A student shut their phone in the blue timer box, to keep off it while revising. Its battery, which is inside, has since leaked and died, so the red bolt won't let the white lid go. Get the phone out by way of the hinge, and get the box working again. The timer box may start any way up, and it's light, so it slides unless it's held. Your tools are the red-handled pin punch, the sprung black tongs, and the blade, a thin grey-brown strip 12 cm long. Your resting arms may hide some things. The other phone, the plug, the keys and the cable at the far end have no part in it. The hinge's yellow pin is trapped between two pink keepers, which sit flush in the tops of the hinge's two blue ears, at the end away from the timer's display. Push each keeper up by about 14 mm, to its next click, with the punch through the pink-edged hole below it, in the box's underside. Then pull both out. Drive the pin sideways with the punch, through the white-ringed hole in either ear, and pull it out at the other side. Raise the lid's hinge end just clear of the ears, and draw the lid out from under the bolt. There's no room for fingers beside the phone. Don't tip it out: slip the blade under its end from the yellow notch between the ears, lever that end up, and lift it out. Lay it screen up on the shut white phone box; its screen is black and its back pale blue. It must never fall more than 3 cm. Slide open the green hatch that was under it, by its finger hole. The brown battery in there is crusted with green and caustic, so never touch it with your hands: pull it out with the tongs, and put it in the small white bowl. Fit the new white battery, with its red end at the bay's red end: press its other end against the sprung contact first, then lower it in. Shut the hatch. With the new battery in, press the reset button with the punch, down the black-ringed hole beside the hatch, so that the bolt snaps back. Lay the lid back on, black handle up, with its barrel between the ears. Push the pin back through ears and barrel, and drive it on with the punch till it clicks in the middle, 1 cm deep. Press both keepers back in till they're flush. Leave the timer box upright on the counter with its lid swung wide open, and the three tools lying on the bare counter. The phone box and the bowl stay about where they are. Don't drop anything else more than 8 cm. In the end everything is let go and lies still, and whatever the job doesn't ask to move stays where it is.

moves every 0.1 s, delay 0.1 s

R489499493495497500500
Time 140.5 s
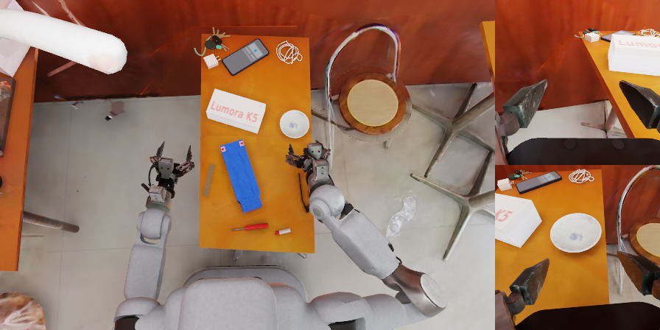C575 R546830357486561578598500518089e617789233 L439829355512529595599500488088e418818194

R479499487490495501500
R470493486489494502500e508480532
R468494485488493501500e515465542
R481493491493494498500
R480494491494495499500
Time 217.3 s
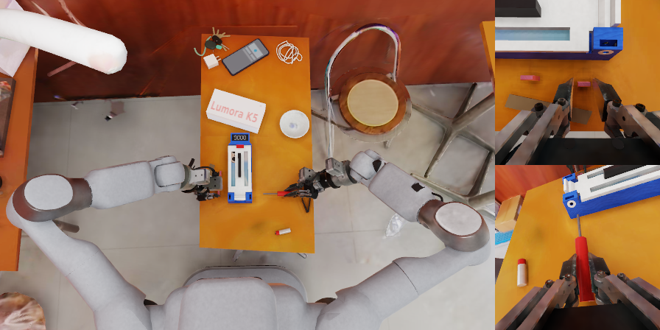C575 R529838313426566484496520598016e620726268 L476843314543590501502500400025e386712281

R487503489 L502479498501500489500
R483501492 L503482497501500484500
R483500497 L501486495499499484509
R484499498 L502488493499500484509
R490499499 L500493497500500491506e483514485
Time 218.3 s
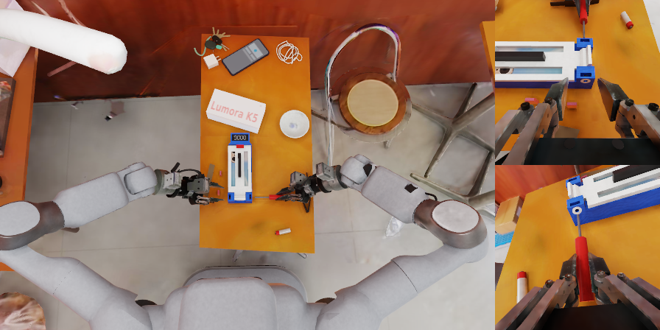C575 R522839310426566485497520598016e619726270 L480830310576565502502500400038e370721265

R498499500 L504498497500500494500
R498499500 L504499496500500494500
R498499500 L504499497500500495500
R498499500
R498499500
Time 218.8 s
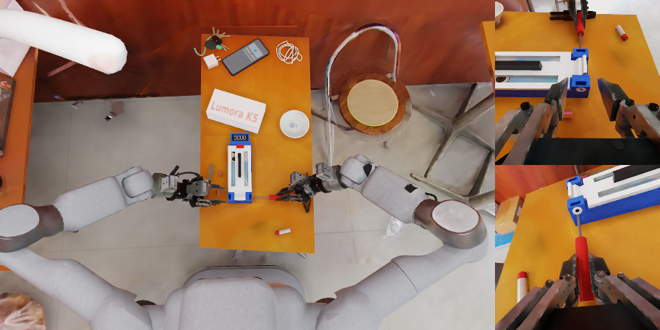C575 R522839310426566485497520598016e619726270 L482829308581558501502500400038e369724265

hold
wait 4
L503506500
L505510500
L505510499
L505508500
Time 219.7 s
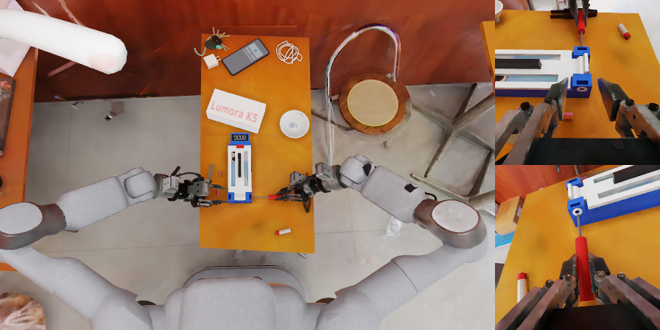C575 R522839310426566484497520598016e619726270 L483832309581558502503500400038e370726266

L505507500
L505507499
L504507499
L504507499
L503504500
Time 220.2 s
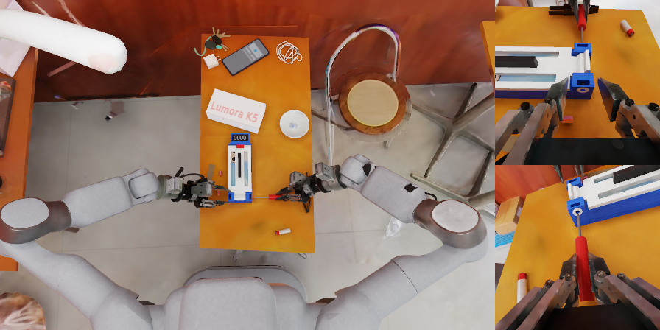C575 R522839310426566484497520598016e619726270 L485835309581558502503500400038e371727269

L502502500
L502502500
L502502499500501500461
L501501499500501500461
L501500500500501500472
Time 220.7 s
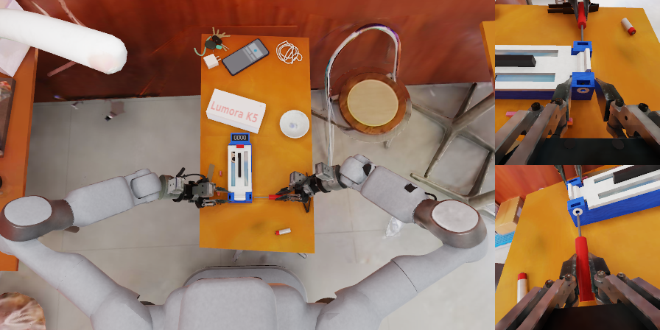C575 R522839310426566484497520598016e619726270 L486836309581558502502500400028e372728270

L501500500500500500472
L501500500500500500472
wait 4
R498499500
R496499500
R496499500
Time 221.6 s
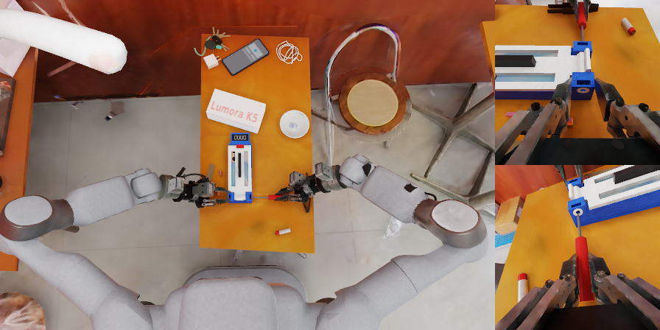C575 R521839310426566484497520598016e619726270 L486836309581558502502500400028e372728270

R498499500
hold
R499500501
hold
R498500501
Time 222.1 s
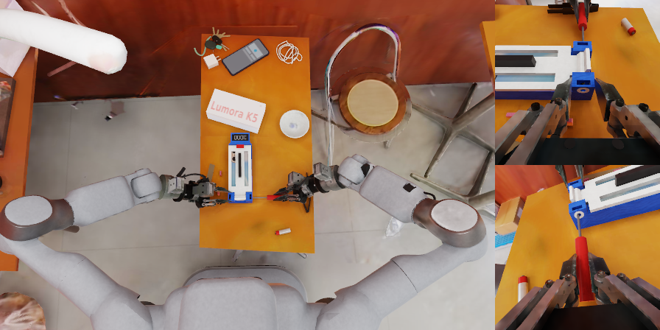C575 R520839310426566484497520598016e619726271 L486836309581558502502500400028e372728270

hold
hold
R498499500
R498499500
R497500500
R496500500
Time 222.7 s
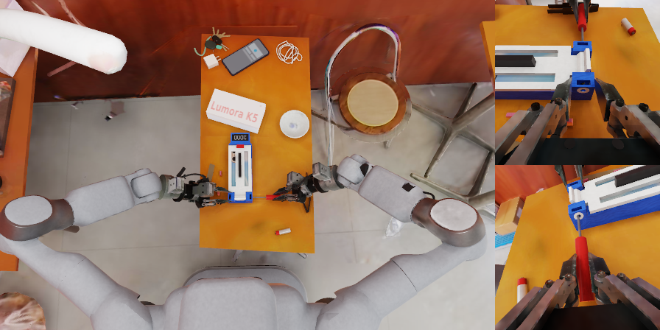C575 R520839310426566484497520598016e619726271 L486836309581558502502500400028e372728270

R498500500
hold
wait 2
R497500500
R495500500
R493500500500501501490
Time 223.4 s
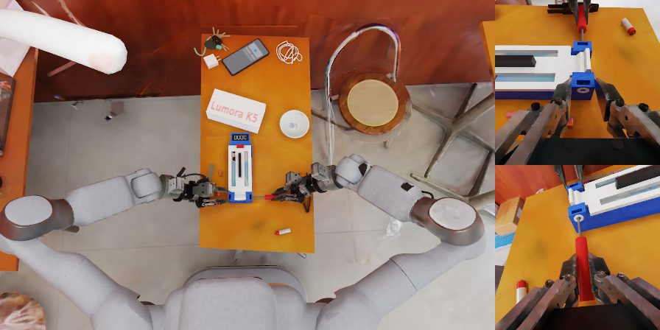C575 R518839310426566485497520598016e618726272 L486836309581558502502500400028e372728270

R493501500
R490500499
R487499500
R487499500
R488500499
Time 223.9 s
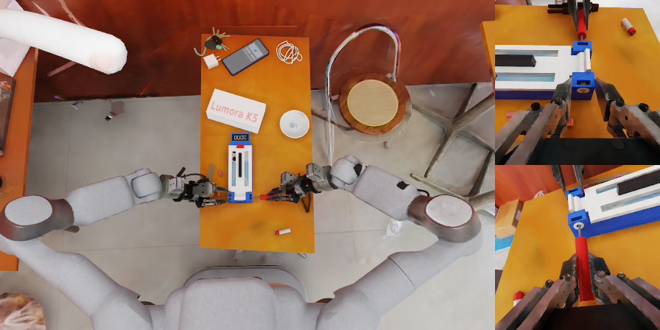C575 R514839310426565485498520598016e617726274 L486836309581558502502500400028e372728270

R488499499
R487499499
R492499500
R496499499
R508500500
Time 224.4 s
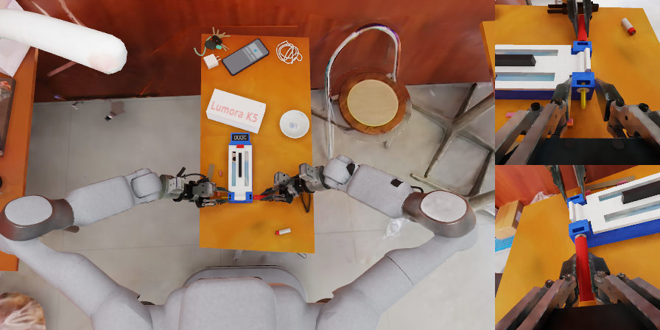C575 R509839309426565485498520598016e615726276 L486836309581558502502500400028e372728270

R517500500
R521500501
R519500502
R516500502
R510500502e506504493
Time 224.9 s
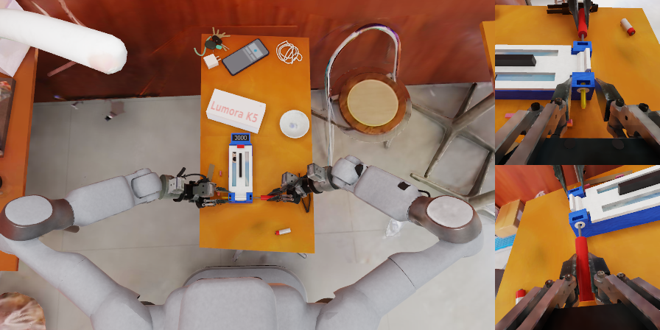C575 R516839309425565485498520598015e618726273 L486836309581558501502500400028e372728270

R508501501e505504493
R508500501
R509500502
R510500502
R510501501
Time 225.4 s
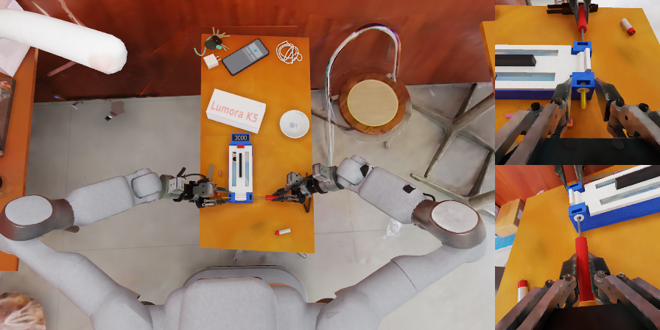C575 R520839309425565485498520598015e620727270 L486836309581558501502500400028e372728270

R509501501
R506501502
R504500502
R503500501
R502501501
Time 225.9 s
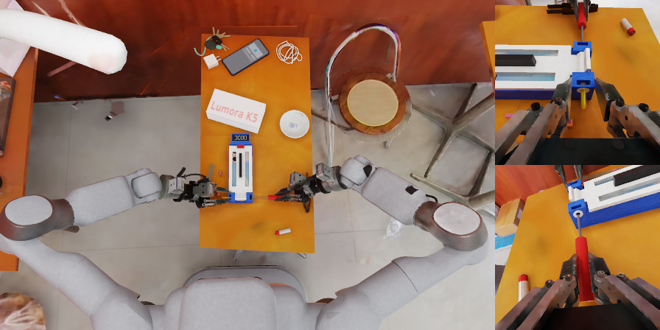C575 R522839309425565485498520598015e621727269 L486836309581558501502500400028e372728270

R502501501
R502501500
R502501500
R502501500
R502501501
R502501501
R502501500
R502501500
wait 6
R506495501 L500500500500500500514
R511490501501499500490 L500500500500500500508
R506486498502498500490 L496500500500500500506
R498485495503498500490 L492500499
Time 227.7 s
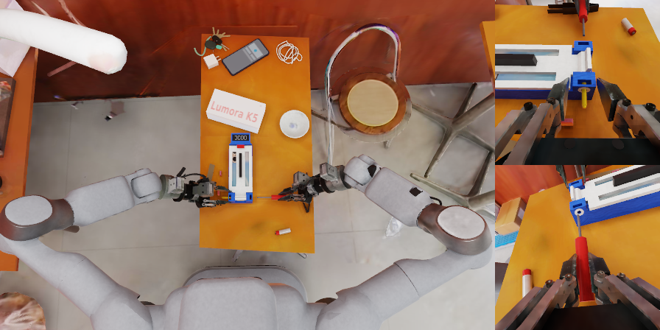C575 R525836310426565485497519598015e622726266 L486836309581558502502500400035e372728270

R485490483504496501490 L490501499500500499500
R477496475505495501490 L490502498
R479498475503496501490 L493502498
R479500476503496501490 L497503498
R477504474504496501490 L500503498
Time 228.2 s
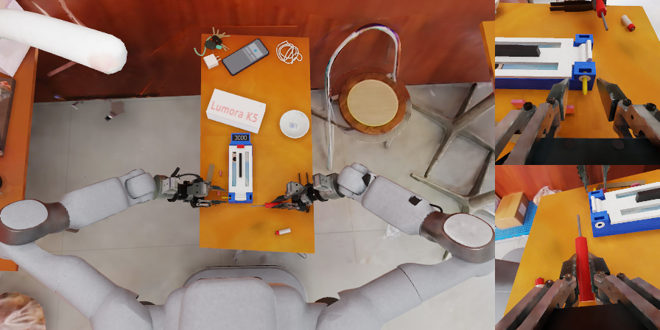C575 R517834301426566486490510599015e624726263 L482836310582557502503500400035e370728268

R475505470503495501490e501508500 L500504497
R475508469503495501490e499509503 L501504497
R476507475504496501490 L501504498
R479507475503495501490 L501504498
R487504484501497500490 L501502498
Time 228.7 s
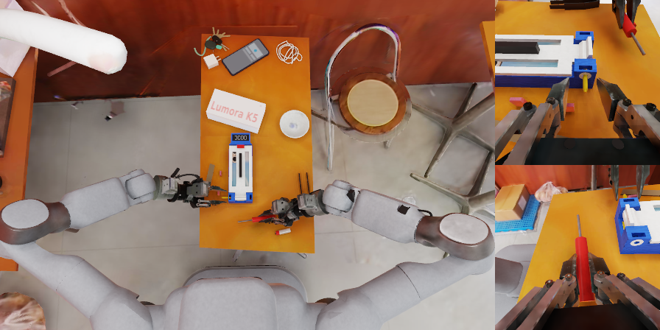C575 R507838289427567486483502599015e623728265 L482838309582557502503500400035e371729268

R491506488501498500490 L501501497
R492509491502498500490 L501501497
R491509488501497501490 L501501498
R494505491 L501501498
R497506495 L501501497500501499464
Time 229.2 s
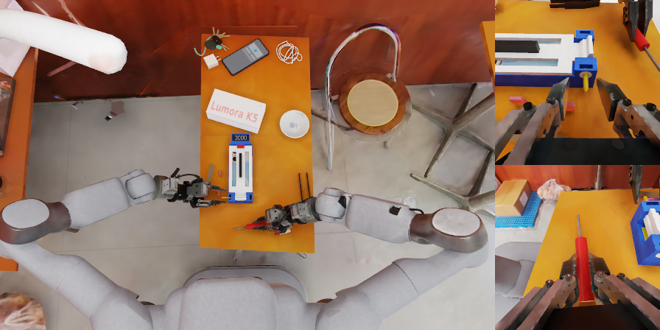C575 R503841285427567485480500598015e621730268 L482838310582557503503500400035e371729268

R498507497 L501501497500501499464
R499509498 L501501498500501500475
R500508499 L501500499500501500494
R500508499 L501500498500501500495
R499506499 L501500498500501500495
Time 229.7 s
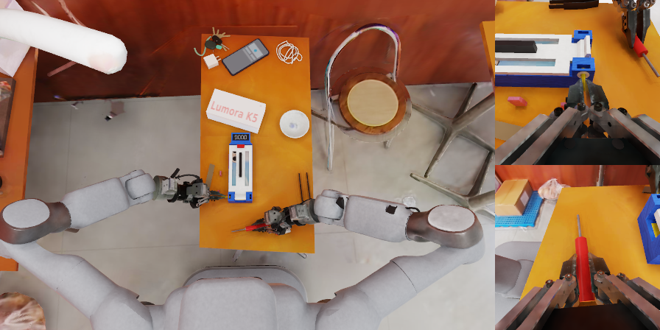C575 R503844285427566485480500598015e620731270 L482838309582557502502500400005e371730268

R499505498
R499504499
R500503499500500500517
R500501499500500500517e502504498
R499500499500500500515
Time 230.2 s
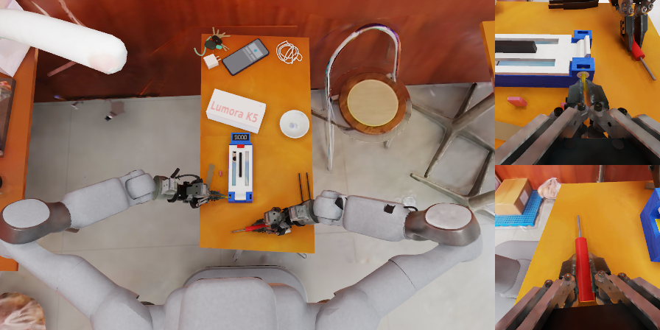C575 R503846284427566485479500598021e620732271 L482838309582557502502501400005e371730268

R499500500500500500506
hold
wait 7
R499491500501503499500
R499481501501506499500
R498478503502512500500
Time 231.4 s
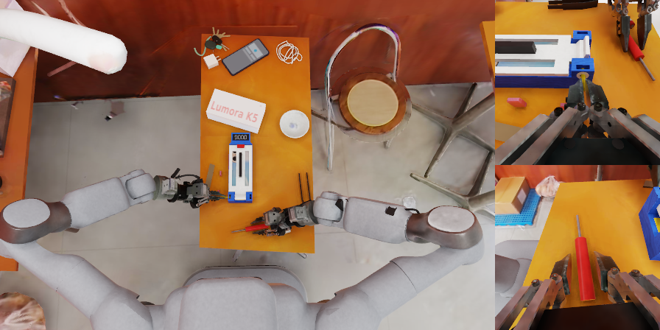C575 R503843285427568488483499599032e622732267 L482838309582557502502501400005e371729268

R498484505503517498500
R497486501502518498500
R496484502501517499500
R496486505500518500500
R495487508500518500500
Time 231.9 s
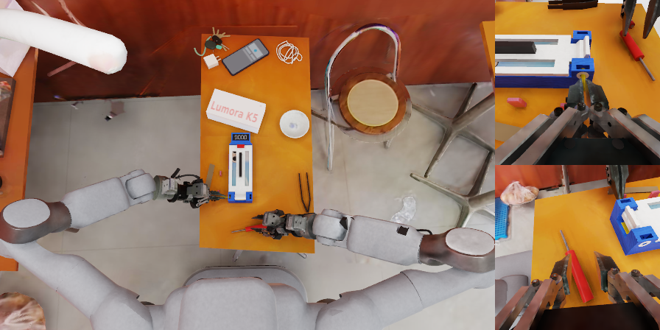C575 R503837289430571513513495599032e628732257 L482838309582557502502501400005e371729268

R494488509499517500496
R493488511498517501500
R493490513497517501495e497509508
R492492514496516502500e495510513
R491493516495516503500
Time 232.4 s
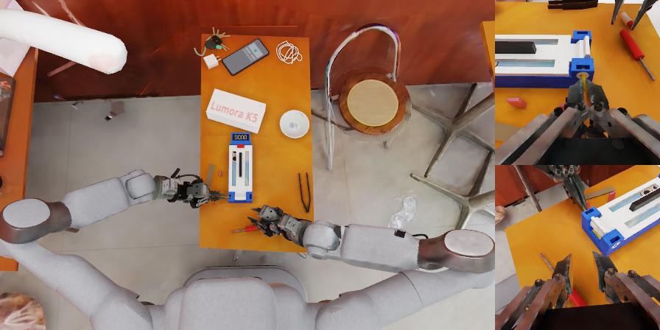C575 R501832297439572534548500588027e627735259 L482838309582557502501501400005e371729268

R491493518495516503500
R491494519495515503500
R491495519495515503500
R492496520496516502495
R493496520496517501495
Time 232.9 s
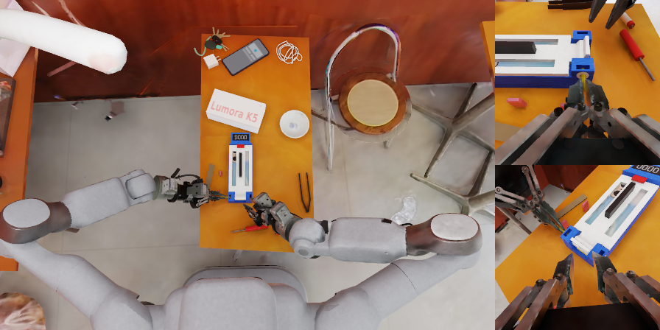C575 R498830306447573543570510570026e621738268 L482838309582557502501501400005e371729268

R492496518496517500500
R492496519497517500500e478515528
R492497517498516499500e474518528
R493498516498517498500
R492497515499517497500
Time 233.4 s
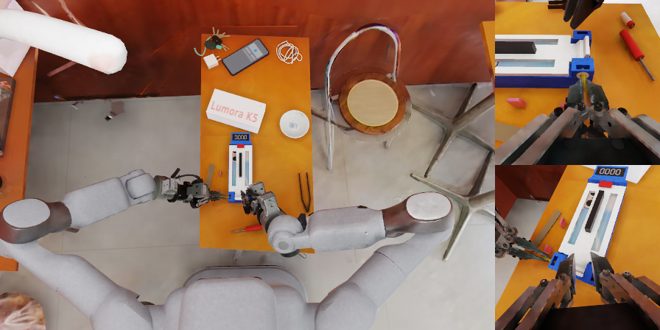C575 R496829315465577553590512543022e609744283 L482838309582557502501501400005e371729268

R492497514500516496500
R492499513500515496500
R493500511500514496500
R495500508500510497500
R496500506500507498500e474484516
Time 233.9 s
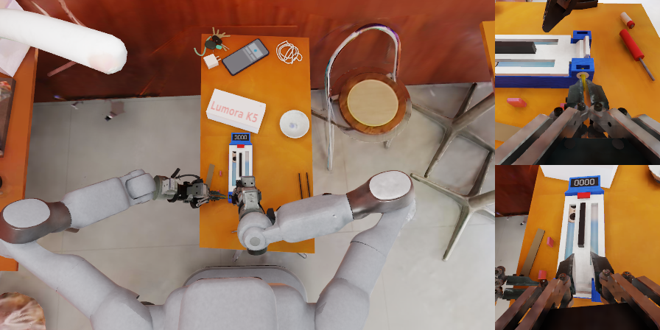C575 R494828322487579560599504515022e589748297 L482838309582557502501501400005e371729268

R499502507500507498500e475477516
R500500511501506496500
R501502510500506496500
R500501508501506498500e478482510
R500500505501503499500e485482507
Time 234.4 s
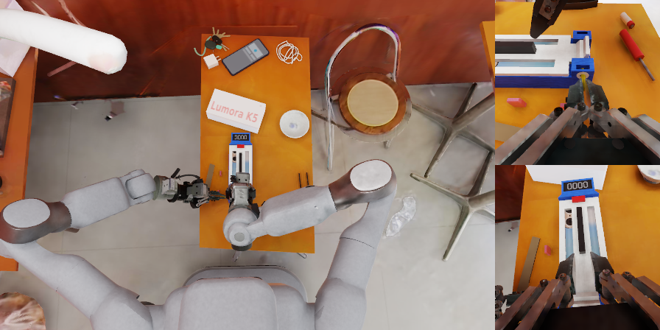C575 R493830324497580560600501503022e579743303 L482838309582557502501501400005e371729268

R501498504
R502501502
R502501501
R502501501
R502501500
R502501500
R502501500
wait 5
R501505505500501500500
R501510510
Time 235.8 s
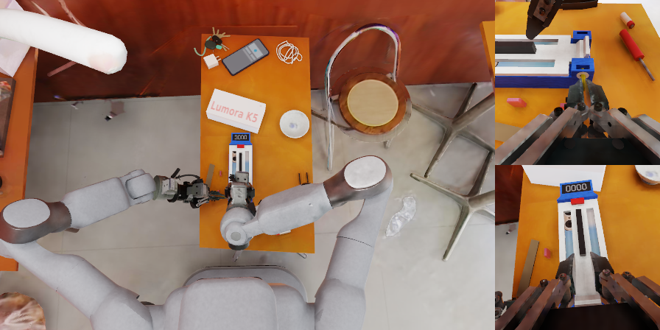C575 R493830326498579561600500503022e575739304 L482838309582557502501501400005e371729268

R501509508e491486503
R502508505e489481504
R501505508
R501507507
R500507505e492492502
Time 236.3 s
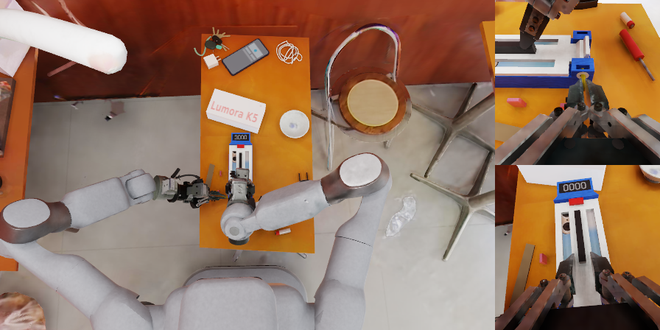C575 R494834330499579561600500502022e573735305 L482838309582557502501501400005e371729268

R500507504e490489503
R501504506
R501504505
R500503503
R499503501e494495502
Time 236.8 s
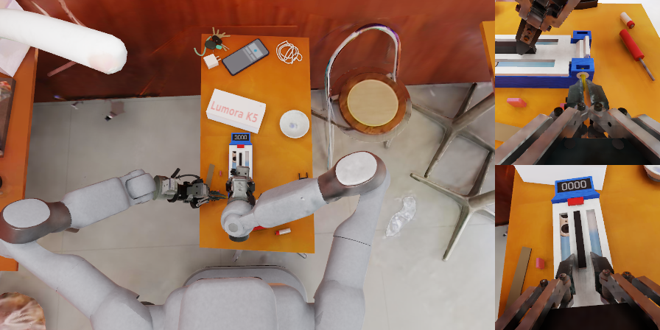C575 R494836332499579561600500502022e571733305 L482838309582557502501501400005e371729268

R499502500499501500478e494495501
R500500501500501500478
R500500501500500500487
R499500501500500500491
R499500501500500500491
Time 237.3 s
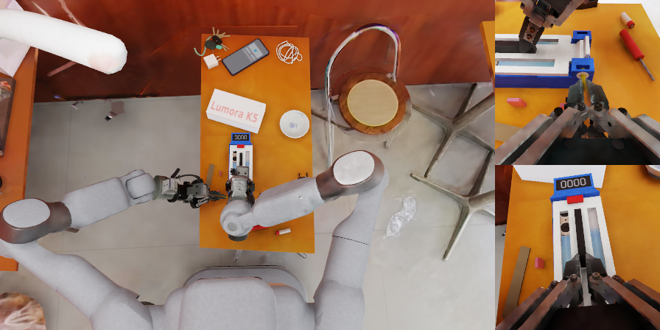C575 R494837331499580560600500502010e570732306 L482838309582557502501501400005e370729268

R499500501500500500491
R500500501
R500499501
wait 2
L496500500
L492500500
L485501500
L483501501
L484501501
L490501501
L491501501
